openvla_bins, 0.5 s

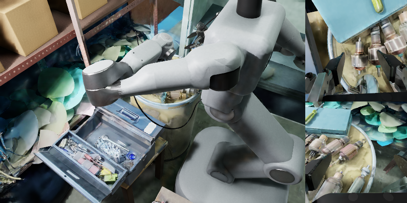R 187 -330 1342, -79 23 56, 23 -75 63, 100. L -11 -109 1217, -14 40 90, 72 -58 38, 52. Camera 1109, 0 -66 -75

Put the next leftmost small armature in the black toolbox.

128 128 128 128 128 128 255 134 138 121 128 133 134 134
